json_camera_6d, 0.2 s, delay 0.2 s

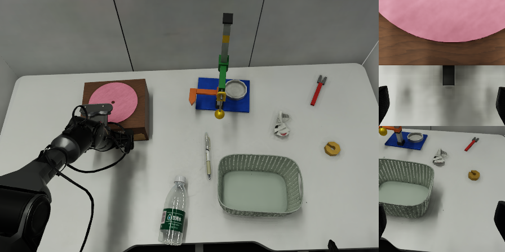R 317 216 590, -8 -54 84, 99 -14 1, 100. L -223 48 912, 0 17 99, 100 -5 1, 100. Camera 880, -3 -48 -88
{"right": {"position": [0.317, 0.216, 0.590], "rotation": [-0.111, -0.832, -0.544, 0.991, -0.137, 0.008], "gripper": 0.100}, "left": {"position": [-0.223, 0.048, 0.912], "rotation": [-0.055, -0.985, 0.166, 0.999, -0.054, 0.007], "gripper": 0.100}}

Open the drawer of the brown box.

{"right": {"position": [0.317, 0.216, 0.590], "rotation": [-0.111, -0.832, -0.544, 0.991, -0.137, 0.008], "gripper": 0.100}, "left": {"position": [-0.220, 0.045, 0.920], "rotation": [-0.060, -0.986, 0.159, 0.998, -0.060, 0.003], "gripper": 0.100}}
